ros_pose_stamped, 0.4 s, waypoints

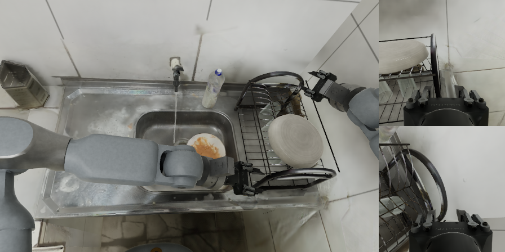R 641 -517 273, 80 -3 -60, 55 -38 75, 44. L 305 -320 194, -3 -88 -47, -99 7 -8, 47. Camera 147 -1 864, 46 -14 -88, -6 -99 12
right_pose: {position: {x: 0.6406, y: -0.5171, z: 0.2729}, orientation: {x: 0.747, y: 0.494, z: 0.361, w: 0.260}}
right_gripper: {position: 0.0440}
left_pose: {position: {x: 0.3052, y: -0.3199, z: 0.1940}, orientation: {x: 0.567, y: -0.642, z: 0.375, w: 0.354}}
left_gripper: {position: 0.0466}

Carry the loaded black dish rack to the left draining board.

right_pose: {position: {x: 0.6411, y: -0.5175, z: 0.2726}, orientation: {x: 0.747, y: 0.494, z: 0.362, w: 0.260}}
right_gripper: {position: 0.0435}
left_pose: {position: {x: 0.3198, y: -0.3518, z: 0.2838}, orientation: {x: 0.576, y: -0.576, z: 0.408, w: 0.412}}
left_gripper: {position: 0.0472}
